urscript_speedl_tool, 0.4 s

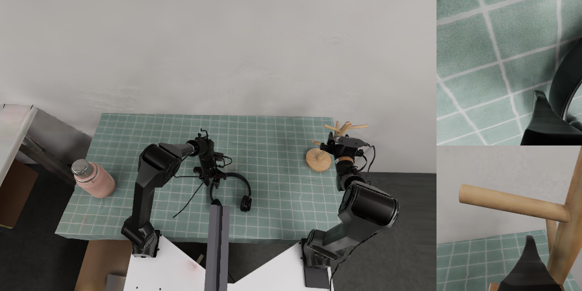R 460 789 492, 19 27 94, 98 0 -20, 50. L -21 991 377, 13 94 -32, 91 -24 -33, 39. Camera 1024, 0 87 50, 100 0 0

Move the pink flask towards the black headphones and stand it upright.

speedl(in_tool([-0.002, -0.026, -0.127, 0.05, 0.04, -0.04]), a=5) # right
rq_move(128) # right
speedl(in_tool([-0.030, -0.012, -0.126, 0.00, 0.06, 0.15]), a=5) # left
rq_move(154) # left
